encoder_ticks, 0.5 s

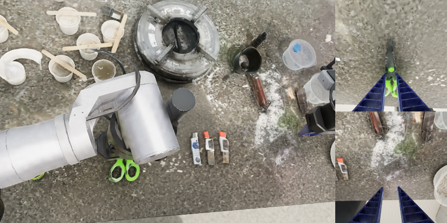R joints -51 -86 49 -121 -87 81 -42, 278 -307 122, 0 0 -100, 2 -100 0, 30. L joints -45 43 -52 -120 56 100 10, 259 118 32, 1 0 -100, 10 -99 0, 22. Camera 155 195 717, 27 -26 -93, -7 -97 25
1467,1067,2610,666,1061,2972,1574,30,1535,2541,1459,684,2683,3183,2157,22

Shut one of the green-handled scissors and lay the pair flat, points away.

1467,1067,2610,666,1061,2972,1574,31,1461,2502,1372,759,2698,3122,2172,9
